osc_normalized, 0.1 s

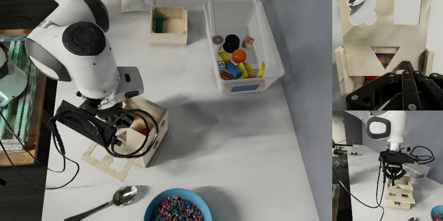R 418 -294 143, 0 0 -100, -85 53 0, 0. Camera 530 -640 884, 3 46 -89, 100 -7 0

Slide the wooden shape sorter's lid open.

[-0.017, -0.025, 0.000, 0.000, 0.000, 0.000, 1.00]
